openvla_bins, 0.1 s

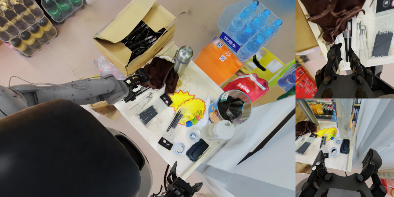R 172 297 909, 60 -70 40, 78 61 -11, 121. L -67 -32 1079, 30 1 95, 52 84 -17, 17. Camera 1083, -1 -19 -98

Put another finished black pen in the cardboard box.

128 128 128 128 128 128 255 128 128 130 128 128 128 37
